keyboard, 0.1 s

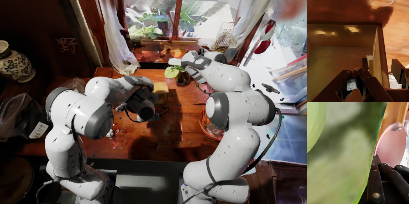R 290 935 830, -9 72 69, -8 -69 72, 2. L -56 1076 610, -9 75 66, -99 0 -13, 45. Camera 1156, 0 88 48, 100 0 0

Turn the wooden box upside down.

R> x2 L> d1 r9 s9 x1
